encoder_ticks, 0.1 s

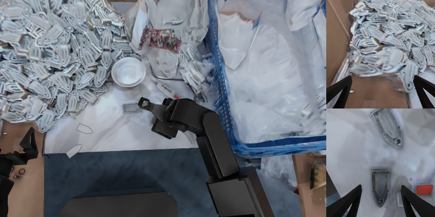R joints -34 31 29 -75 -45 49 78, 466 -220 39, 14 30 -94, 90 -44 0, 63. L joints -4 -5 0 104 4 1 -31, 451 220 71, 94 -2 -35, -2 -100 -1, 99. Camera 326 -181 685, 27 -7 -96, -8 -100 5
1665,2398,2383,1197,1533,2603,2931,63,2008,1991,2051,3232,2099,2056,1695,99

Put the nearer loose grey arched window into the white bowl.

1695,2396,2360,1167,1557,2532,2905,62,2008,1991,2051,3232,2099,2056,1695,100
